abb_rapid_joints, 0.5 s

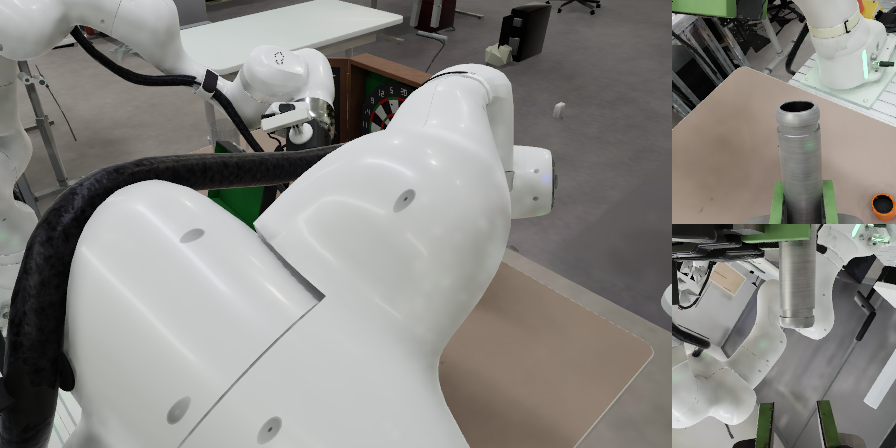R joints 58 -33 -50 -140 49 99 33, 323 -162 315, -38 89 -26, -69 -46 -56, 25. L joints -35 17 0 -102 -63 100 138, 368 -119 215, -57 -67 -47, -65 72 -24, 22. Camera -81 -697 720, 54 61 -58, 75 -66 0
T_ROB_R: MoveAbsJ [58.4,-33.4,-49.8,-140.1,49.5,98.8,33.1], vmax, fine, tool0;
T_ROB_R: g_MoveTo 24.5;
T_ROB_L: MoveAbsJ [-34.6,16.5,-0.3,-102.2,-62.6,99.9,137.9], vmax, fine, tool0;
T_ROB_L: g_MoveTo 22.4;

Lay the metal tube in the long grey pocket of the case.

T_ROB_R: MoveAbsJ [56.2,-38.1,-48.7,-139.3,40.3,97.9,20.8], vmax, fine, tool0;
T_ROB_R: g_MoveTo 24.0;
T_ROB_L: g_MoveTo 0.0;
